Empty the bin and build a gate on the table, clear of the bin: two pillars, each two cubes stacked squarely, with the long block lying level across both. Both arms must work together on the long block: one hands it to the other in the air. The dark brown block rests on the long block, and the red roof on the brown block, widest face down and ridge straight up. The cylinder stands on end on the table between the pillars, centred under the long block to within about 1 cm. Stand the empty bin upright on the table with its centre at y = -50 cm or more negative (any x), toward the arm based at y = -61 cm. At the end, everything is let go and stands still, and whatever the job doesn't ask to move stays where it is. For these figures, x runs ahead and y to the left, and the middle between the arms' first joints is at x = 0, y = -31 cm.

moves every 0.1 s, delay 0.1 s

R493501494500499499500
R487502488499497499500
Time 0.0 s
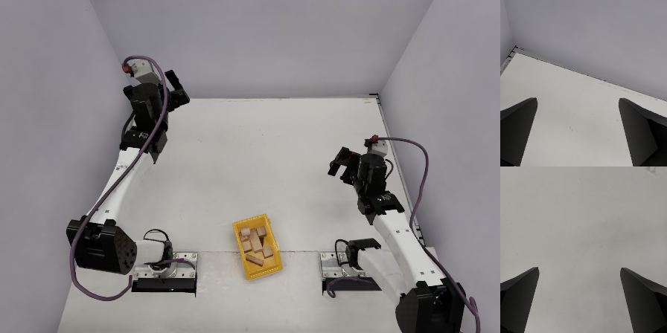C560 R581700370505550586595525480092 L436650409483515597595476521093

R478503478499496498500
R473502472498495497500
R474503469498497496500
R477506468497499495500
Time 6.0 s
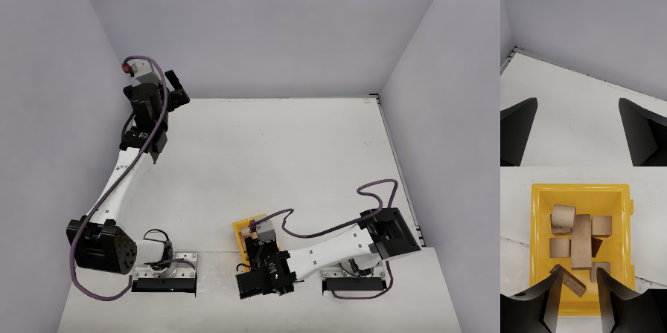C560 R507716307476564573596503529038 L436650409483515597595476521093

R503517506499499496500
R503519506499499496500
R504518505499499496500
R504514504499499497500
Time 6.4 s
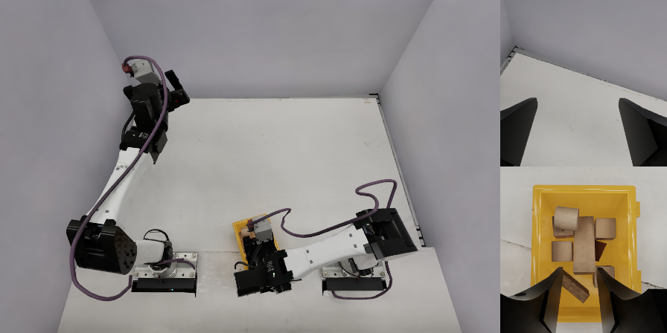C560 R506718308476564573596503529038 L436650409483515597595476521093

R505512503499499497500
R506510503499499497500
R508510503499499497500
R508510503499499497500
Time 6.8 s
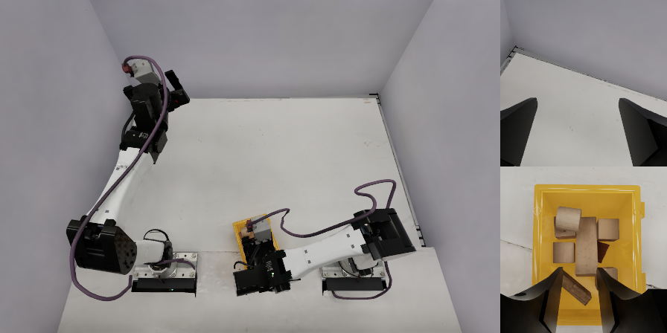C560 R505719308475564573595503530038 L436650409483515597595476521093

R508510503499500496500
R506507502499500497500
R502503500
R502503498
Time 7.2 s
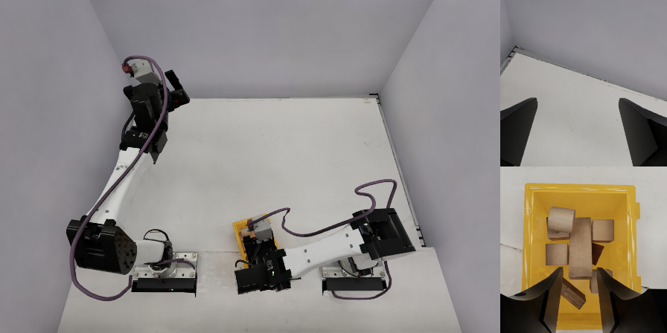C560 R507721310477564573595501530038 L436650409483515597595476521093

R501503498
R501502498
R501502498
R500501498
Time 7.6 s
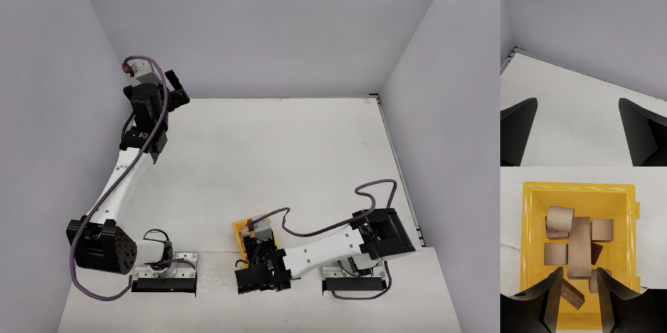C560 R507721309477565573595500530038 L436650409483515597595476521093

hold
hold
hold
hold
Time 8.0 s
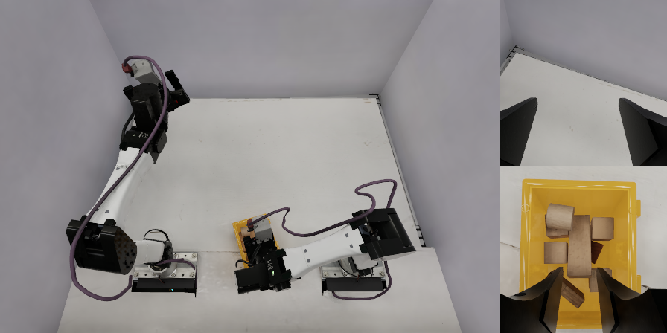C560 R507721309477565572595500530038 L436650409483515597595476521093

R500501501
R500502502
R500506502
R499509503
R499510502
R499509502
R498508501
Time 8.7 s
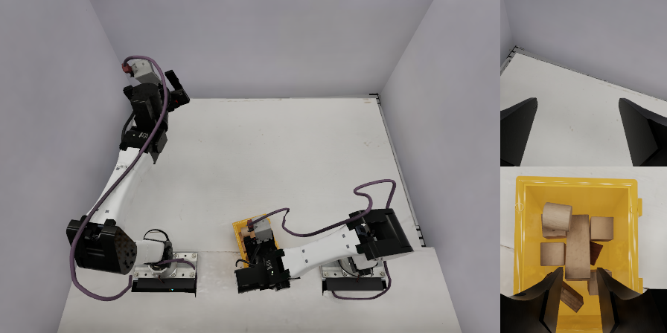C560 R507724310478565572595500530038 L436650409483515597595476521093

R498509502
R498508502
R498507502
R498506501
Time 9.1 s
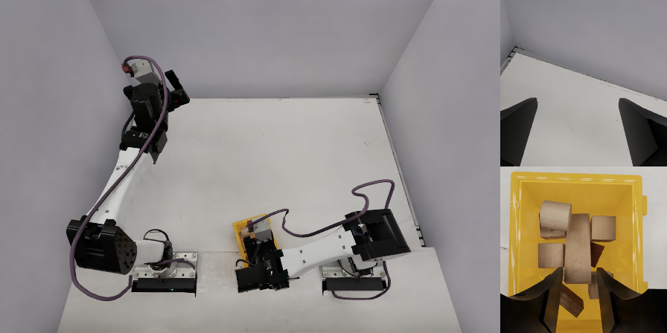C560 R507726310478565572595500530038 L436650409483515597595476521093

R498504501
R499503501
hold
hold
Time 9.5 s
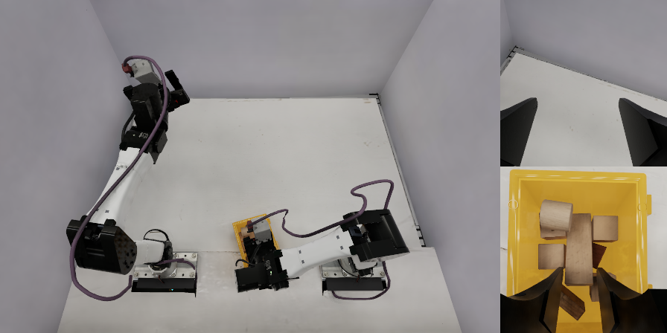C560 R507727310477565572595500530038 L436650409483515597595476521093

hold
hold
hold
hold
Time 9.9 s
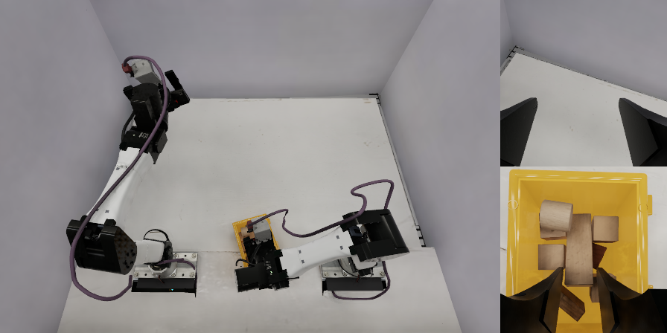C560 R507727310477565572595500530038 L436650409483515597595476521093

hold
R500500500500499500462
R500500500500499500462
R500500500500499500470
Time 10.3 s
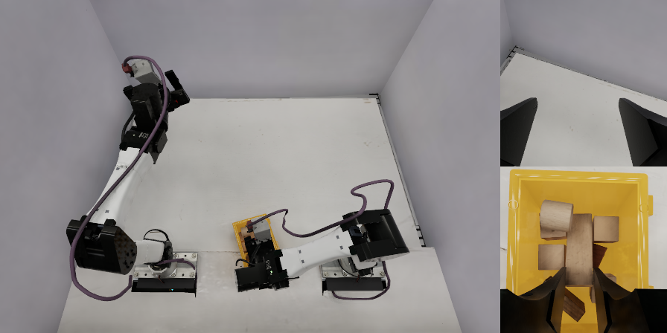C560 R507728310477565572595500530030 L436650409483515597595476521093

R501500500500500500470
R501500500500500500470
R500498500498500500490 L504503495498502502460
R500497501496500499490 L508506490497504504460
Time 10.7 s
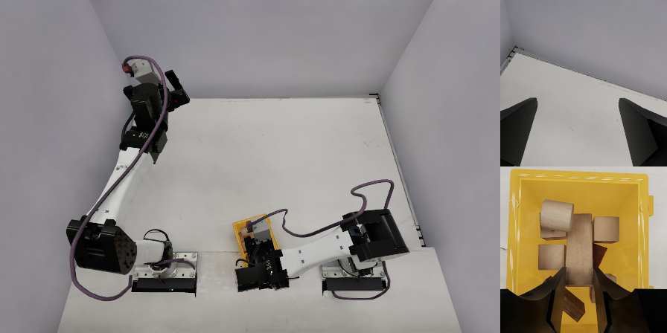C560 R507728310477565572595500531030 L436650409483515597595476521088

R501493498494500498490 L516513480493508508460
R502488494491500498490 L524519470490512512480
R502488492492500498490 L520516471491511511484
R504484483493499498490 L521518468490512512493
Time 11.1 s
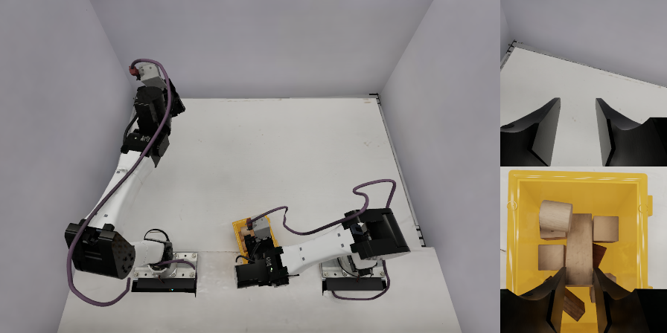C560 R507727311478568570595501530030 L440653405487520597597482516039

R506480475495499498490 L521521468488513513500
R506480476497499499490 L519523472489512512500
R505473474498499501490 L521526469487513514500
R505467477499499503490 L521527466487513515500
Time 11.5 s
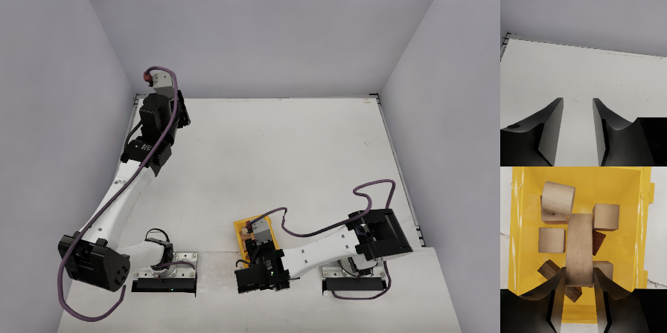C560 R509726306479571567595497532030 L446657397496527596600493507035

R502467483499500504490 L518523470489511513500
R500457487501497506490 L517524469489511513500
R500450491502495507490 L515524469488511513500
R499448493502494507490 L514524471489510513500
